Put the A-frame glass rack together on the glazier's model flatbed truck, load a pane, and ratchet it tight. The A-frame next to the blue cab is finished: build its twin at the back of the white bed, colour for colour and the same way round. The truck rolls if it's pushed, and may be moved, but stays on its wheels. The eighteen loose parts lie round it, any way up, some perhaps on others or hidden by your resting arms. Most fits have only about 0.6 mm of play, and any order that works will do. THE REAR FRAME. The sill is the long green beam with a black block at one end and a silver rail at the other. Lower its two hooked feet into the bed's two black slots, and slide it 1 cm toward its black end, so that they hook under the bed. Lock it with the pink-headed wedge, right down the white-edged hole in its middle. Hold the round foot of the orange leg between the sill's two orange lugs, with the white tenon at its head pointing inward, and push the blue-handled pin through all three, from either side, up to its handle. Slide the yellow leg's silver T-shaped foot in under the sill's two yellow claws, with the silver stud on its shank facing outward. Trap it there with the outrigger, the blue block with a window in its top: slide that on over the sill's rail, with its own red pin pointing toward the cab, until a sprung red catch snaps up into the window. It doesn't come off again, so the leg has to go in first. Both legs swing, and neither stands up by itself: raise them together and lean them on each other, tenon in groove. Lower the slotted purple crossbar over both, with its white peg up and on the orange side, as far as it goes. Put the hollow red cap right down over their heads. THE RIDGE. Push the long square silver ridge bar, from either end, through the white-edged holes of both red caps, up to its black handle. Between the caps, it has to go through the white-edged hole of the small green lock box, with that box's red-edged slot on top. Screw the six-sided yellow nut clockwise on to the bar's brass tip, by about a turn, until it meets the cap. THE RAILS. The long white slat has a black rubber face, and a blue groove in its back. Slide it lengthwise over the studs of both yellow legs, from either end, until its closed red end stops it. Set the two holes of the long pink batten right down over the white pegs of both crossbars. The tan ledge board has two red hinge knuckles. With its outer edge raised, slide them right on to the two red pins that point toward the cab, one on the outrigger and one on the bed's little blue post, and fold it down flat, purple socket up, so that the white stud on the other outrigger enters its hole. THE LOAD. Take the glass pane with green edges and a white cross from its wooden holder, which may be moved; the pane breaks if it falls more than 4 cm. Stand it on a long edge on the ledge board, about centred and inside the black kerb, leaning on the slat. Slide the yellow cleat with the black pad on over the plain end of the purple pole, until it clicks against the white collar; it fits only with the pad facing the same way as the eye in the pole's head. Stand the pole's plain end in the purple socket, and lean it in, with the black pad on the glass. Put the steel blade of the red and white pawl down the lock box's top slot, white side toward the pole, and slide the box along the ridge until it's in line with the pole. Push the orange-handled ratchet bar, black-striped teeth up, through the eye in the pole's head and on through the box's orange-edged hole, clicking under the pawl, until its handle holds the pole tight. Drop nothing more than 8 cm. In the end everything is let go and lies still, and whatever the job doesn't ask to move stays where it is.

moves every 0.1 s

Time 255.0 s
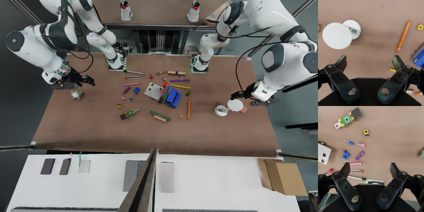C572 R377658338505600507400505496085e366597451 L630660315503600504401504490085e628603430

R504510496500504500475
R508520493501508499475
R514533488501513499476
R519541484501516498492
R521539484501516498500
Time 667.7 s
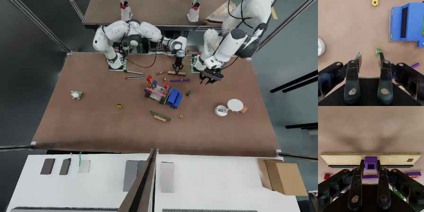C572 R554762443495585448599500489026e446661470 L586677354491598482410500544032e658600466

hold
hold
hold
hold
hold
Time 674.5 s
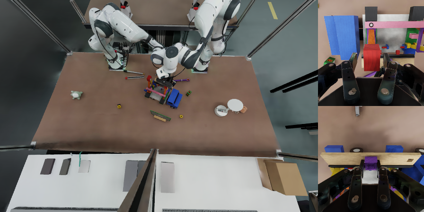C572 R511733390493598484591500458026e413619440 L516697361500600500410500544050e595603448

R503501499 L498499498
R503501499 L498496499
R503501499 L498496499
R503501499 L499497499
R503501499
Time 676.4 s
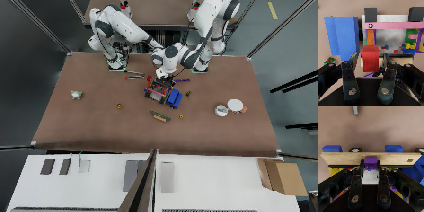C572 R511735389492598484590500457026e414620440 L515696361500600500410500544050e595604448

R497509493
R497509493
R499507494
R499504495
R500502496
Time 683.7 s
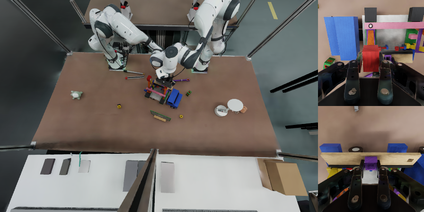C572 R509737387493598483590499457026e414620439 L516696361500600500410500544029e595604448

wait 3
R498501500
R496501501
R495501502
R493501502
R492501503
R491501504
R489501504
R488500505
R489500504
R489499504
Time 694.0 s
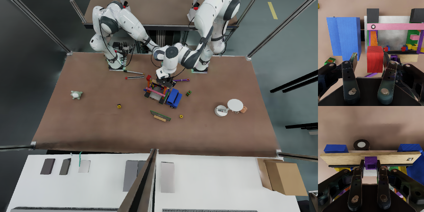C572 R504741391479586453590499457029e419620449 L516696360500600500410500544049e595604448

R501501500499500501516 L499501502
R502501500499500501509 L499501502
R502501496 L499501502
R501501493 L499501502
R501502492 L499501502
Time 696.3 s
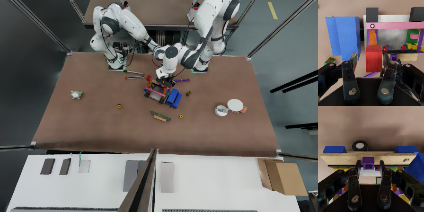C572 R506740393479585452591499458042e420620450 L516697361500600500410500544049e595604448

R482464526502508496500
R465466530504513493500
R449472533505518490500
R448481528505517491500
R444487528506518490500
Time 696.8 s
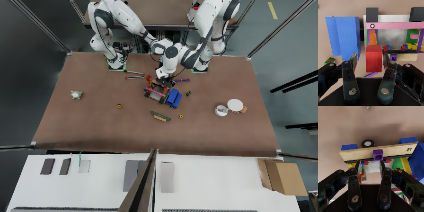C572 R500731400481588457585492448042e412612453 L516697361500600500410500544049e595604448

R442491528507519489500
R450494524507517490500
R448495525507518489500
R446495527508520489500
R452496525507518490500
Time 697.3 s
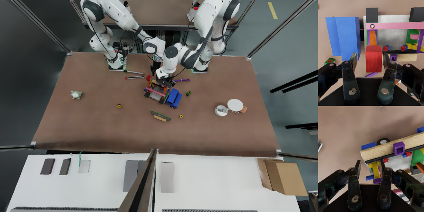C572 R487730406485593466573488433042e400604456 L516697361500600500410500544049e595604448

R449498526507519490500
R447500527507521490500
R453501524506518491500
R451504524507519491500
R449507525508521490500
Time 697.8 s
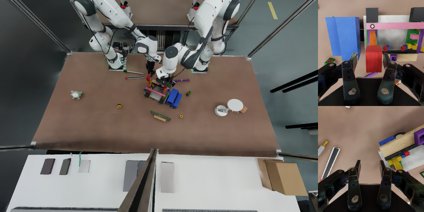C572 R474732413488596476559487420042e390599460 L516697361500600500410500544049e595604448

R455506522507519492500
R458506519506518493500
R462505517505517494500
R464506517505517493500
R464507517506517493500
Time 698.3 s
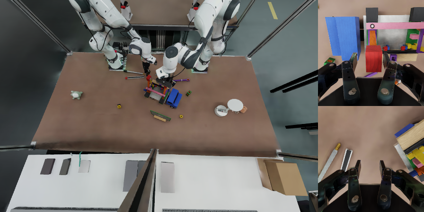C572 R464737418491598484545489411042e384597463 L516697361499600500410500544049e595604448

R464508517506517494500
R464508516506517494500
R465508516505517494500
R465508516505517494500
R460512519507520494500
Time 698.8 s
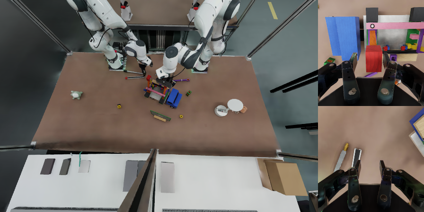C572 R456741421494599491532493406042e381596464 L516696361499600500410500544049e595604448

R456516521508522494500
R460513518507520495500
R464514516505516496500
R469513514503513496500
R472512513503511497500
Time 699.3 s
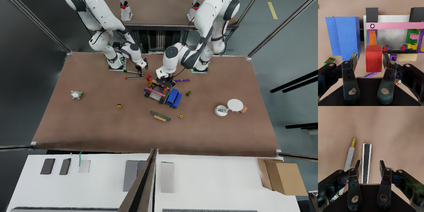C572 R446749427498600499516499401042e379596464 L516696361499600500410500544049e595604448

R478508510502510497500
R483508507501508498500
R487509505501507498500
R489511504501506499500
R489513504501506499500
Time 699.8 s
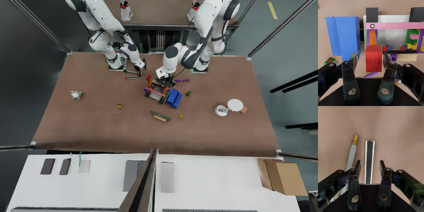C572 R443752428500600499514499401042e379596463 L516696361499600500410500544049e595604448

R490512503502506500500
R490513503502506500500
R491513502501506500500
R491514501501506500500
R491513501501506500500
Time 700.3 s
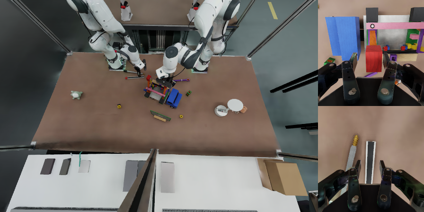C572 R443755429500600500514500401042e382597462 L516696361499600500410500544049e595604448

R491511501501506500500
R491508501501506500500
R491505501501506500500
R492504500501506500500
R492503500501506500500
R492503500501506500500
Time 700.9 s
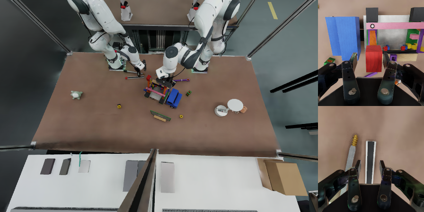C572 R442757429500600500513500401042e384597461 L516696361499600500410500544049e595604448

R492503501501506500500
R494503502501504500500
R496502503
R499501502
hold
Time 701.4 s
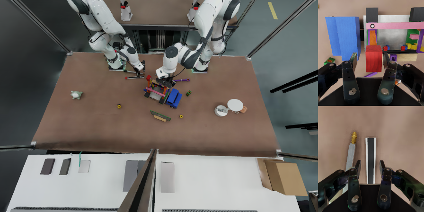C572 R440758429500600501508501400042e384598460 L516696361499600500410500544049e595604448

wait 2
R501505501
R501510501
R501514501
R500515501
R500514501
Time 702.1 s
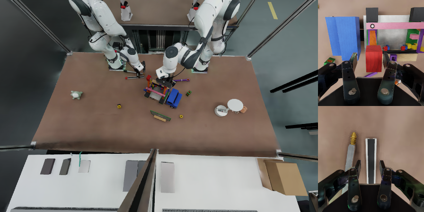C572 R440761429500600501508501400042e387599458 L516696361499600500410500544049e595604448

R501511500
R502509499
R503507498
R503506498
R504507497
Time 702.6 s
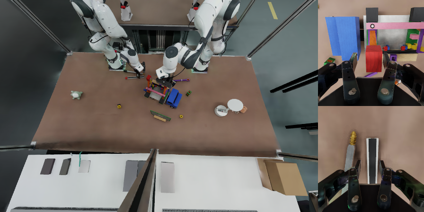C572 R440764430500600501507501400042e390600456 L516696361499600500410500544049e595604448

R504505497
R504504497
R504502497
R505501496
R505500496
R505500496
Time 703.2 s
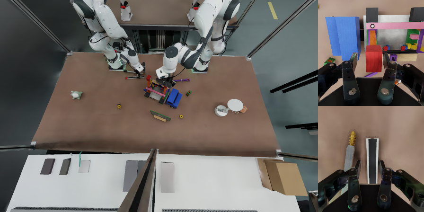C572 R440765430500600501507501400042e391600456 L516696361499600500410500544049e595604448

R504501497
R502501498
hold
hold
hold
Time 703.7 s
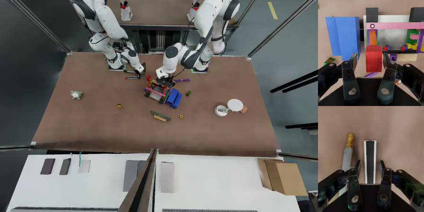C572 R441765429500600501508501400042e392601455 L516696361499600500410500544049e595604448

hold
hold
hold
hold
hold
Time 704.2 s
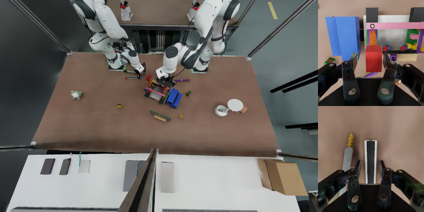C572 R441765429500600501508501400042e392601455 L516696361499600500410500544049e595604448

R500499501499500500460
R500499500499500500460
R500499501500500500460
R500499500500500500476
R500499500500500499477
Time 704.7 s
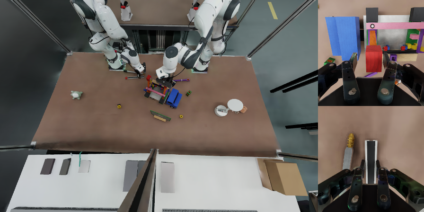C572 R441765429499600500508500400024e392601455 L516696361499600500410500544049e595604448

R500499500500500499477
hold
hold
hold
hold
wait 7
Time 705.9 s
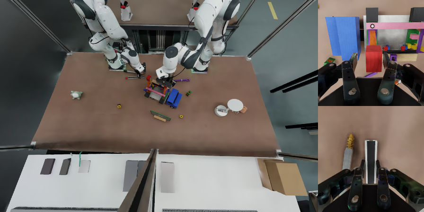C572 R441765429500600500508500400024e392601455 L516696361499600500410500544049e595604448

hold
hold
R498487500 L500500500497500501500
R498475500 L499500500495500502500
R498461500496503502490 L500500502494500502500
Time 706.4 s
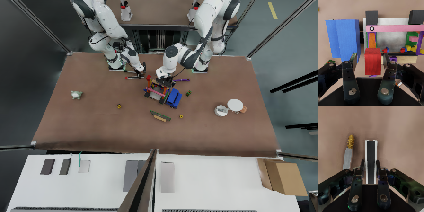C572 R441764429501600500508500400024e391600456 L515697360498600498410500544049e595604448

R497449500493506505490 L502499504494499503500
R496456501493506505490 L504497505495499502500
R495456500487509506490 L505496505495500503500
R495459499483512507490 L505496505494500503500
R495460498479515508490 L505496505493500503500
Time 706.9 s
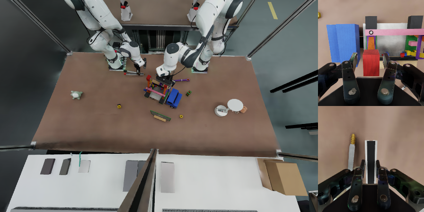C572 R442749429494599489500489401024e376595467 L514697360495599489410500544049e599601450

R496458495476515508490 L504497506493500503500
R499457488474514508490 L504497506493500504500
R504456483473514507490 L504497505493500504500
R510458478472513506490 L504497505493500504500
R514461475471513505490 L504496505494499504500
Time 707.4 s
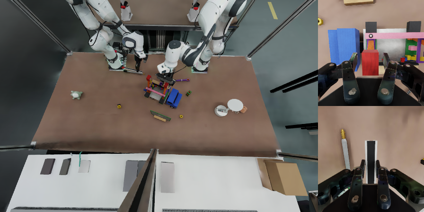C572 R440736429481591464488461409024e369595476 L514698360491597479410501544049e604599452

R519465472471512504490 L504496505496499503500
R523469470471512504490 L504495504498500502500
R528475470471511503490 L504495503
R532482470472511503490 L504495502
R533491473476509502490 L503495501
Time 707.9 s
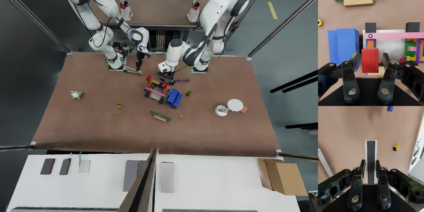C572 R443724422470572438481432429024e375595476 L514697361489597477410500544049e607598452

R533497476480508501490 L503496501
R531499478482507500490 L502497501499500500460
R530498479483506500490 L501499501500500500460
R530496480482505499490 L500500501500500500460
R530494481482504498490 L499501500500500500467
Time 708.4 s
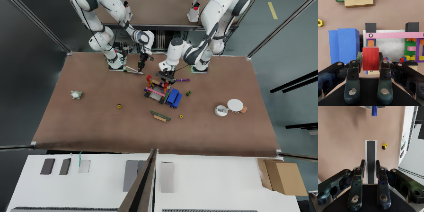C572 R448723416463560429479420444024e388598468 L515696362489597477410500544029e608598453

R530494481481504498490 L500501500500500500471
R530494482481503498490 L500501500500500500471
R531494482481503497490 L500501500500500500471
R532495481481503497490
R532495480481503496490
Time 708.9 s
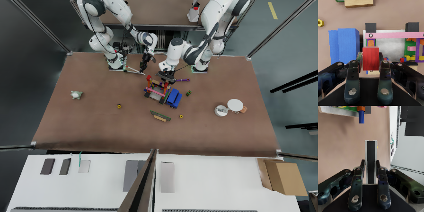C572 R452720412459547421478412459024e397602463 L515696362489597477410500544029e608598453

R532495479481503496490
R532496478480503496490
R532496478480502496490
R533496478480502496490
R533496478480502495490
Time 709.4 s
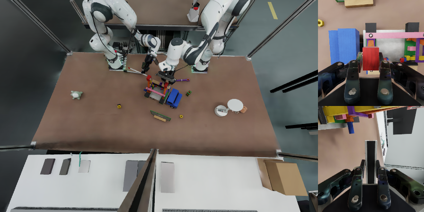C572 R457718406457534416476406475024e406607460 L515696362489597477410500544029e608598453

R529498476482501495490
R526500476484501495490
R522501476487500496490
R520500478488500496490
R519498482489499496490
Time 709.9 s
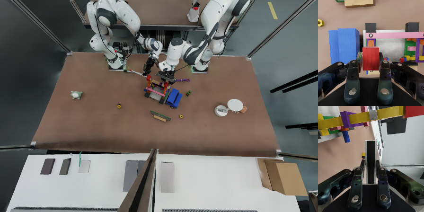C572 R460719401455527415475405483024e412611457 L515696362489597477410500544029e608598453

R518498484490499496490
R517498484491498496490
R517498483491498496490
R517499482491498496490
R517500485492498496490
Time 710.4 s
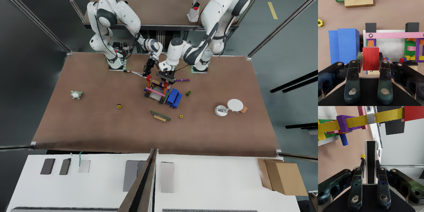C572 R460718398455526414475404485024e413612456 L515696362489597477410500544029e608598453

R517501487492499496490
R517501489492498496490
R517501489493498496490
R517501490492498496490
R517500490492498496490
R514501492494499497490
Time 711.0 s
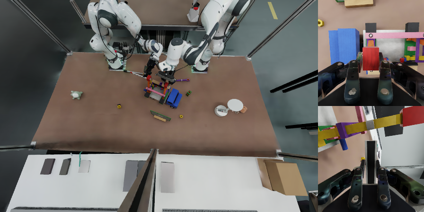C572 R463718396457524413473405488024e414613456 L515696362488597477410500544029e608598453

R509501496495500498490
R505500498
R502498500
R500497500
R499496500
